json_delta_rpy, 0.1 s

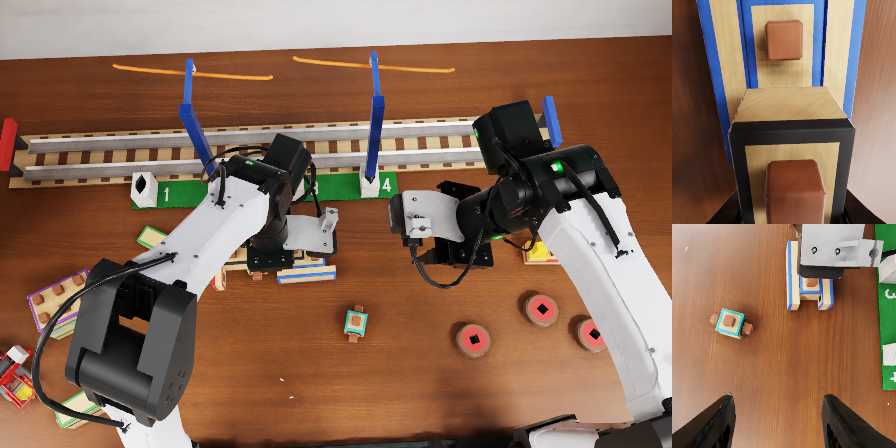R 273 -96 212, 3 55 -84, 100 3 6, 44. L 318 110 58, -2 2 -100, -100 -4 2, 31. Camera 29 22 899, 37 -1 -93, -4 -100 0

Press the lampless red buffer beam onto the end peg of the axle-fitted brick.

{"left": {"position": {"x": -0.3, "y": 0.1, "z": 0.0}, "grip": 0.00}}
